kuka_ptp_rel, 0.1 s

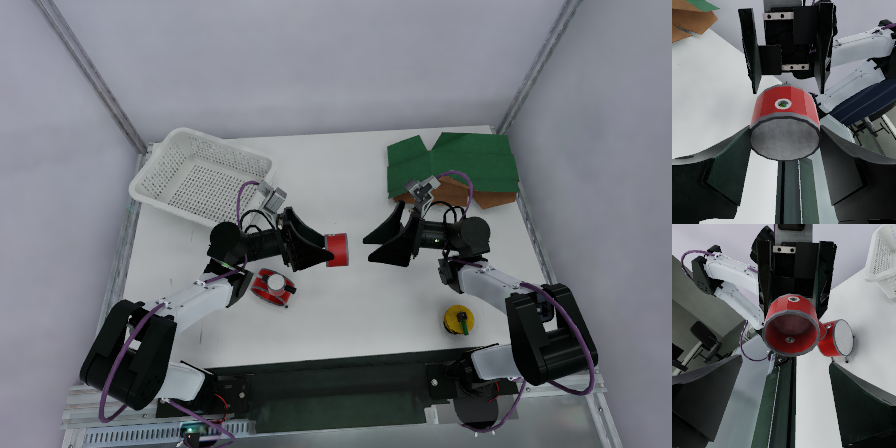R joints 12 83 32 73 -71 63, 249 -82 244, 11 99 12, 73 1 -68, 91. L joints -27 85 37 61 55 -52, 252 10 245, 13 -98 12, -74 -2 68, 68. Camera -85 13 959, 48 -3 -88, -6 -100 0

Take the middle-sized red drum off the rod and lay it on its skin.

R: PTP_REL {A1 1.30, A2 0.26, A3 0.46, A4 -0.71, A5 1.14, A6 -0.55}
R: GRIP(90.9)
L: GRIP(26.3)
